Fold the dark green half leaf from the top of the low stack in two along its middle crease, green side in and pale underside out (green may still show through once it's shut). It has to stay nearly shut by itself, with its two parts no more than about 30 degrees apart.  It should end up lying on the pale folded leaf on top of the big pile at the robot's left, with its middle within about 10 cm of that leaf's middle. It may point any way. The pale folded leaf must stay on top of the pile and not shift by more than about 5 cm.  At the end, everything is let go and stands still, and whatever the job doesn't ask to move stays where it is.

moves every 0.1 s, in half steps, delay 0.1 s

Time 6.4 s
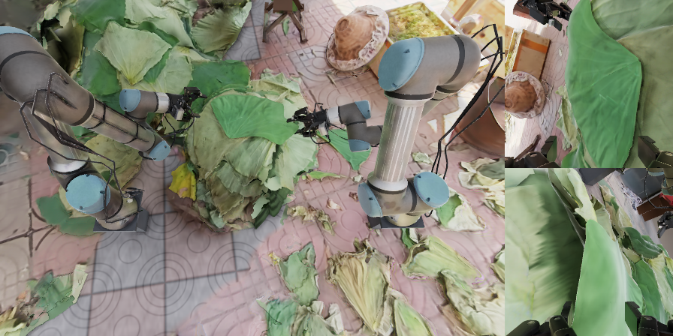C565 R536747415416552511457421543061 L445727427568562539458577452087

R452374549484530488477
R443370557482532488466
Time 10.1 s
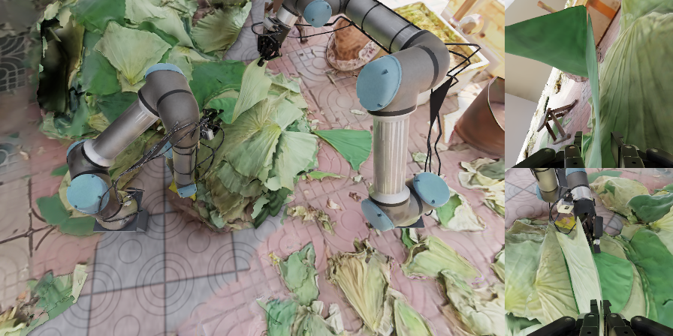C565 R504702459452583470440494579007 L463750434561529574513589455025

L505506509500500500474
L503504504500500500485
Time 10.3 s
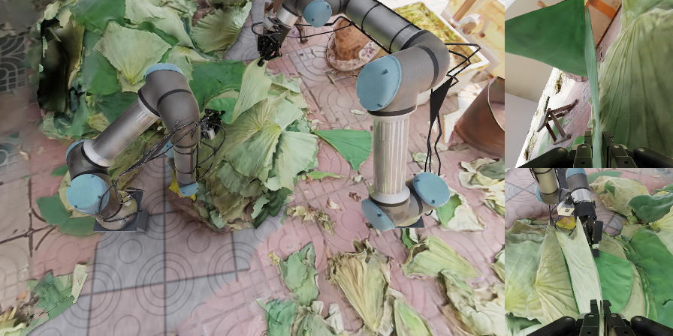C565 R504702459452583470440494579007 L463750435561528574513589456011

L500502502500500500493
L498500502500500500493
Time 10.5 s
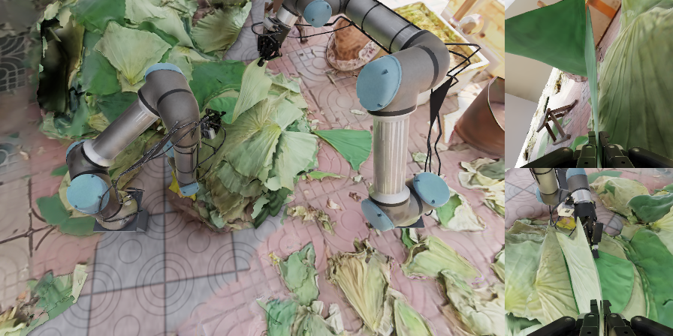C565 R504702459452583470440494579007 L464750435561529574513589455006

L498500502500500500493
hold
R488502504506496499523 L500498500503498504493
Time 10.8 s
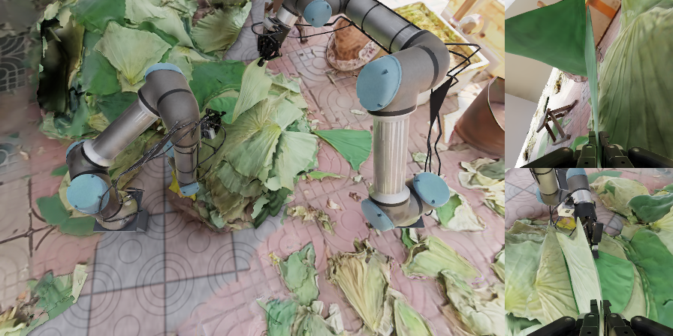C565 R504702459452583470440494579007 L464750435561529574513589455006

R477504505512492496523 L502494500507500507494
R451510509525482492537 L506486497514500514494
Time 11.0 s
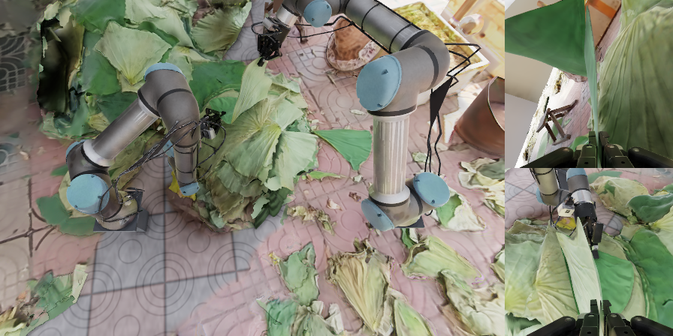C565 R503701459452583470439494579007 L464751435561529574513589456006

R427518510539474488537 L509478495519500520494
R405528514550466485540 L513470492526502527493
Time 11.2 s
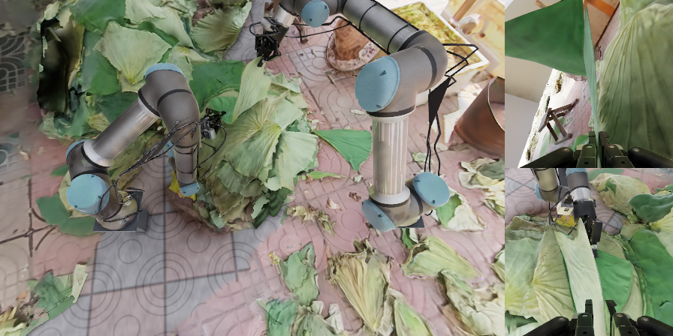C565 R501702460454585472437491577023 L464750435560528575510590458006

R387536518560460483530 L515466490529502530493
R375548518564458481532 L518462487533502534493
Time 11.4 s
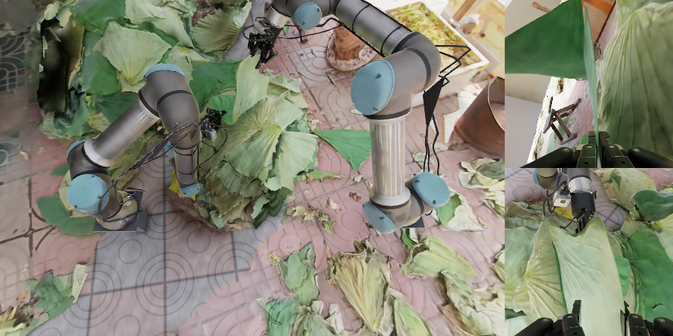C565 R496703460459588478432486572042 L464749435558528576506592462006

R367556517564456479530 L520458487535502535493
R366570507553462476524 L524456484538502539493
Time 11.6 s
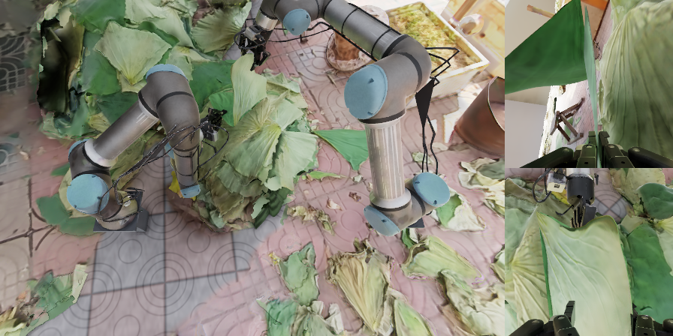C565 R489706461464592487425480563057 L465747435557526578499595468006

R366584497542468472520 L526456482540502541493
R381592487533476473512 L528458482538502539493
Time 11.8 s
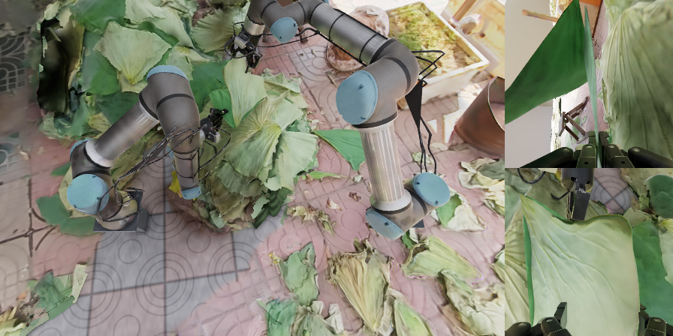C565 R478710462470595497418476552074 L467744434555524580489597478006

R394596479525482474510 L528460482536502537493
R414596476521486477509 L526464482531502532493
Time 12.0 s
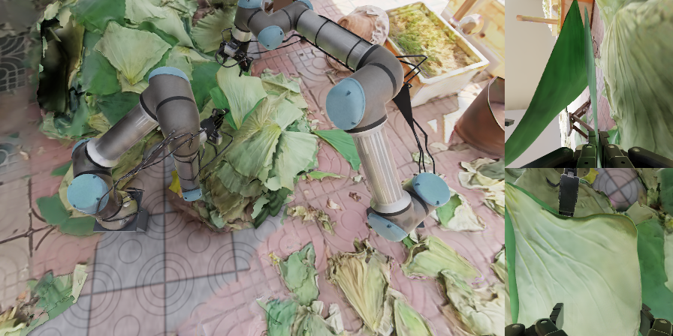C565 R473715462475597500415478547079 L468742433553523581483597484006

R430592474517490477508 L524466482528502528493
R439570484512494484500 L518476487521502521493
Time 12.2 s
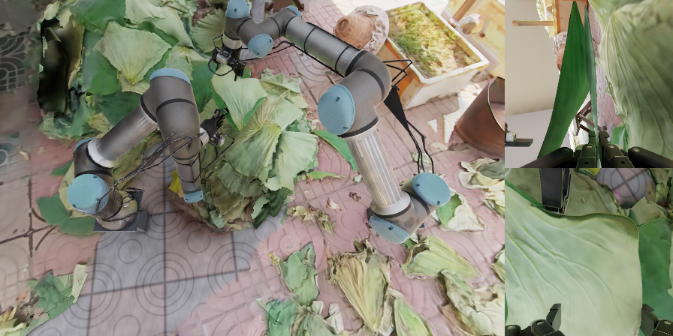C565 R467720460480598504412480544083 L470740432552521583476597491006

R445550496508496489500 L513482490514502512493
R466508503503498495500 L507488495507500507493
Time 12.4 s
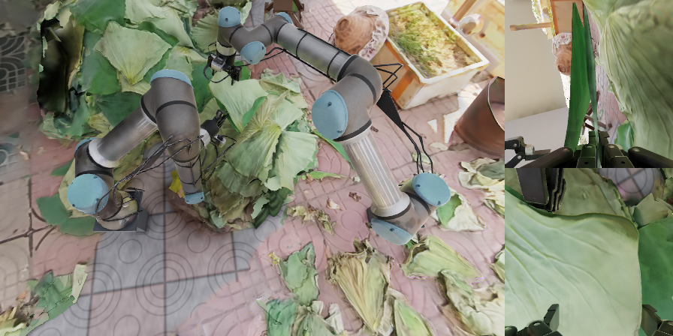C565 R464725459483598507411482542087 L471738431551520583470595496006

R485472506 L503492495
R515416508499500504500 L504494497
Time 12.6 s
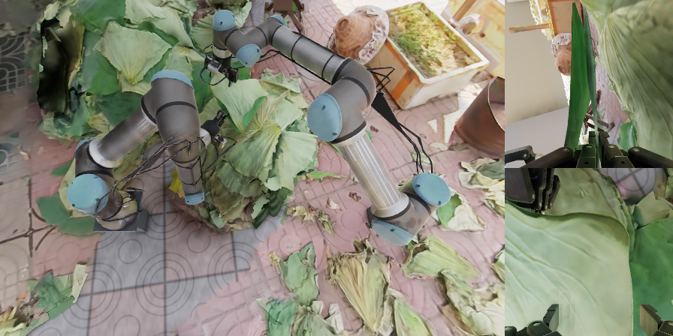C565 R461725459485598508410483541087 L471738431551519584469595498006

R540368510497500507500 L502496498
R585342504493500511500
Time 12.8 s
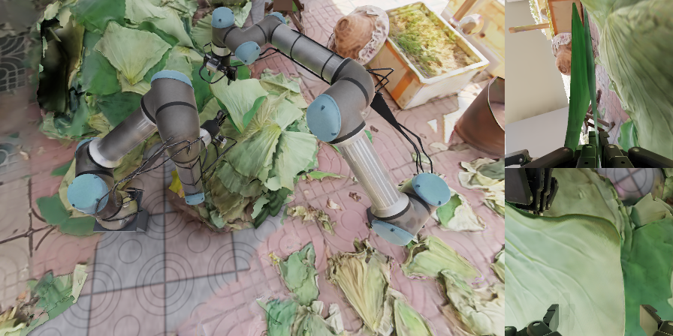C565 R461722459484598507410483541087 L471737431551519584468595498006

R623326497492498515500
R665344482490498518500
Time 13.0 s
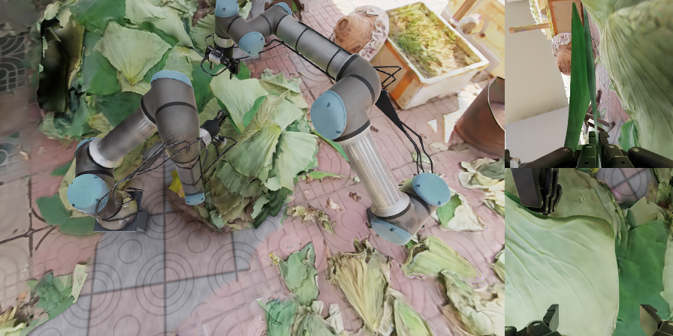C565 R467710460481598506411480541087 L471737431551519584468595498006

R694364470488498518500
R705384465486498518500
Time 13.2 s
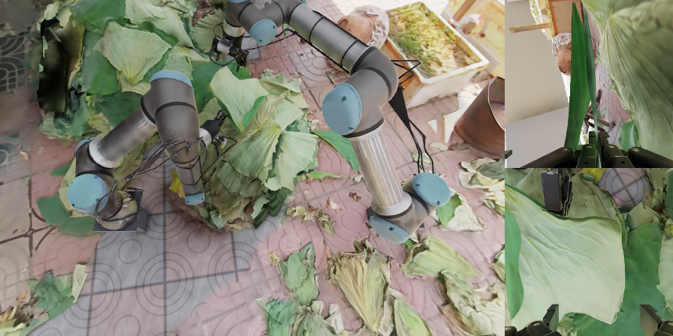C565 R474703459479598504411479541087 L471737430551519584468595498006

R708400460486498518500
R677422465488498516500
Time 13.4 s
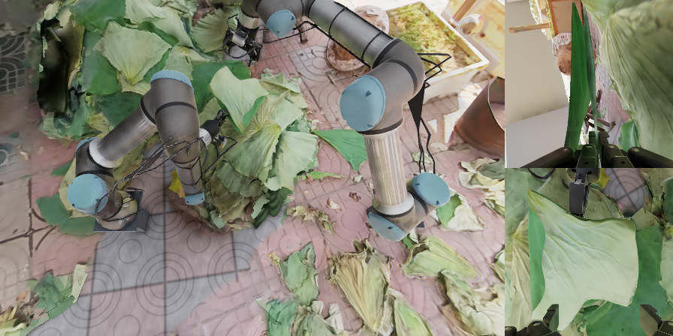C565 R490693457474597501412476542087 L471737430551519584468595498006

R645440469492498511500
R598462478495498509500
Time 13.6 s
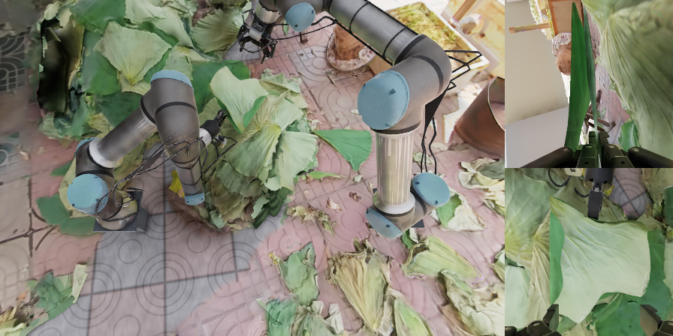C565 R500688455471596498413474542087 L471737430551519584468595498006

R561478485
R533490491
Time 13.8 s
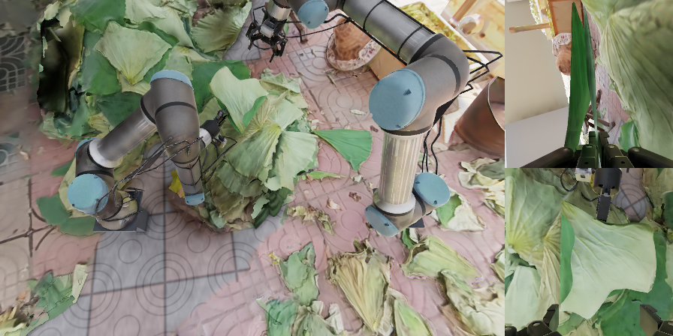C565 R506686454469595497413473542087 L471737430551519584468595498006

R516496496
R508500499
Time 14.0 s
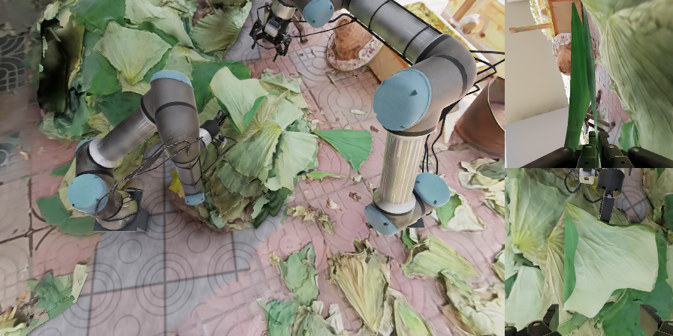C565 R507686453469595497413473542087 L471737430551519584468595498006

R504500499
hold
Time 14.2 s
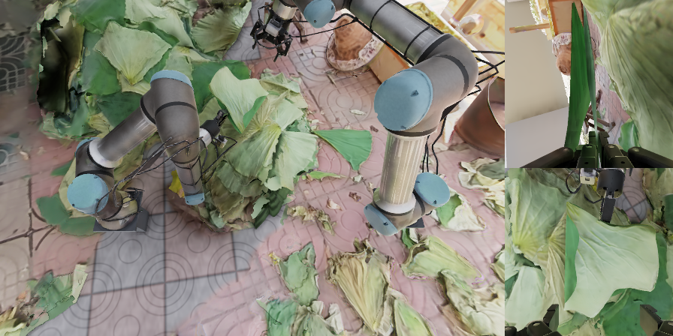C565 R507686453469595497413473542087 L471737430551519584469595498006

hold
hold
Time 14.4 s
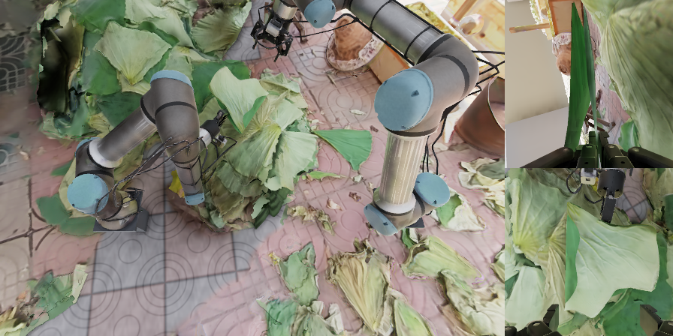C565 R508686453469595497413473542087 L471737431551519584469595498006

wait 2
L485492508
L470484518502496500494
L435464538502492500494
L405444554502486498494
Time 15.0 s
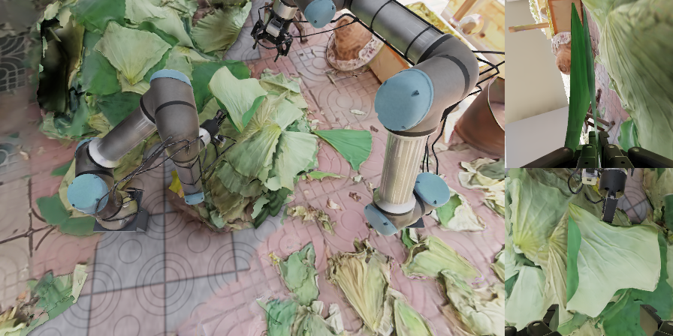C565 R508686453469595497413473542087 L470737431551519584468595498006

L367424576502482498494
L339410590502478498494
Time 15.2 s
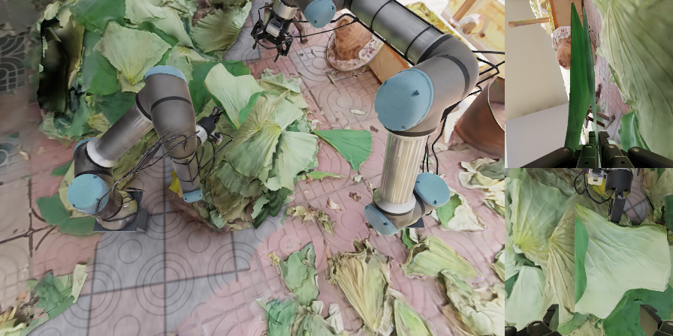C565 R508686453469595497413473542087 L463733436548518586469595497006

L320400600504474497494
L309396604504474497494
